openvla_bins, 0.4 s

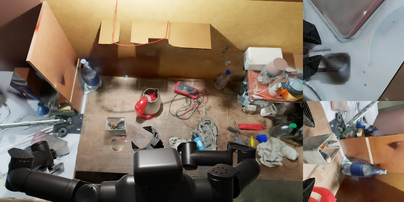R -90 177 1231, -75 -42 51, 61 -73 29, 95. L -631 403 1390, -25 45 85, 46 83 -30, 24. Camera 1462, 1 -35 -94

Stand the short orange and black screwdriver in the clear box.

128 128 128 128 128 128 255 127 125 125 128 128 128 59
